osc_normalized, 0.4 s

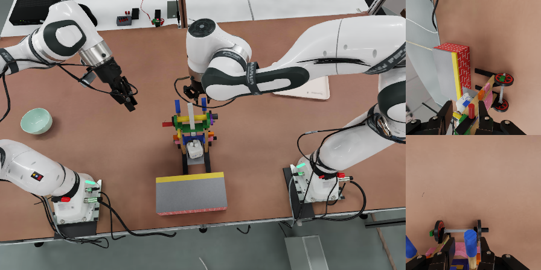R 240 -49 282, 4 0 -100, 0 -100 0, 38. L 211 209 331, -47 -35 -81, 86 -1 -51, 38. Camera -264 -18 1050, 42 -2 -91, -8 -100 -1

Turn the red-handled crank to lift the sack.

[-0.002, -0.263, 0.154, 0.000, 0.000, 0.000, 0.13, -0.001, 0.009, 0.003, -0.004, -0.004, 0.000, 0.14]
